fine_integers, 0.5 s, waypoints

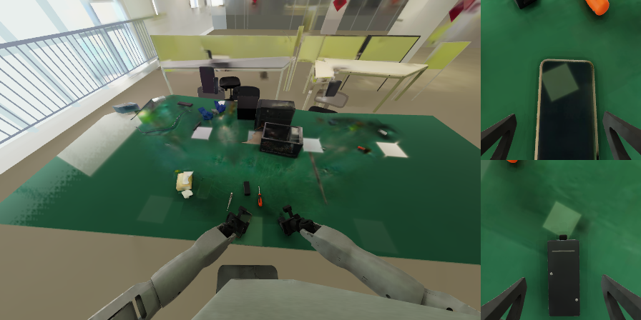R 384 -221 81, 37 16 -91, 40 -92 0, 76. L 404 64 56, 49 -29 -82, -52 -86 0, 89. Base. Camera 159 60 959, 63 0 -78, 1 -100 0
38401,-22065,8077,-29277,-6063,-6197,7563,40405,6382,5575,27550,-7662,8594,8950,0,0,0

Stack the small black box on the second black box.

38417,-22046,8084,-29279,-6064,-6221,7664,40283,6095,5537,27501,-7675,8586,8986,-2,0,2
